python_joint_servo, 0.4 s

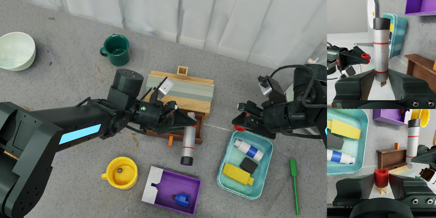R joints 3 135 112 -58 -33 3, 473 -128 149, 3 57 -82, -5 82 56, 29. L joints -14 135 78 13 61 -44, 449 -8 135, 12 -93 -35, -1 35 -94, 28. Camera 210 0 780, 38 9 -92, 24 -97 0
right.servo_j([0.057, 2.362, 1.948, -1.012, -0.583, 0.048])
right.gripper.move(0.029)
left.servo_j([-0.239, 2.358, 1.368, 0.228, 1.067, -0.777])
left.gripper.move(0.028)

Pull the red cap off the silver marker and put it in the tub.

right.servo_j([0.108, 2.194, 1.629, -0.769, -0.247, 0.165])
right.gripper.move(0.000)
left.servo_j([-0.237, 2.371, 1.375, 0.216, 1.067, -0.772])
left.gripper.move(0.000)
